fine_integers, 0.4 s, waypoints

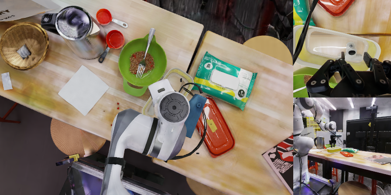R 474 -29 88, -1 -1 -100, -100 6 1, 52. Camera 456 36 991, 4 1 -100, 34 -94 0
47356,-2927,8795,21533,-22760,0,5165

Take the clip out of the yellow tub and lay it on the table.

47310,-2763,3354,21173,-23147,-8,5189
